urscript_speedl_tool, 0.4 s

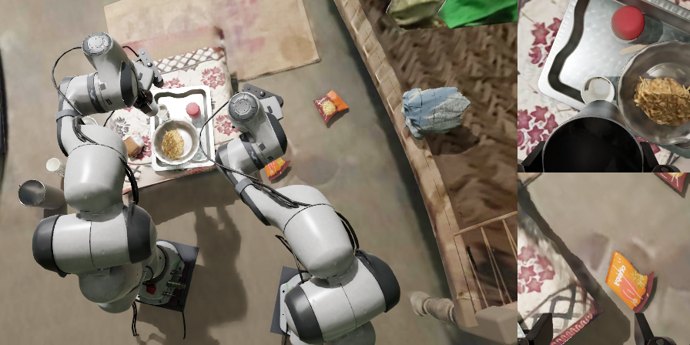R -5 1091 374, 9 98 19, 91 0 -41, 68. L -381 1099 477, 0 100 2, 50 2 -86, 76. Camera 1461, 0 98 21, 100 0 0

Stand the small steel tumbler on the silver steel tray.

speedl(in_tool([0.000, 0.000, 0.000, 0.00, 0.00, 0.00]), a=5) # right
rq_move(60) # right
speedl(in_tool([0.114, -0.008, -0.016, 0.00, -0.01, -0.25]), a=5) # left
rq_move(150) # left
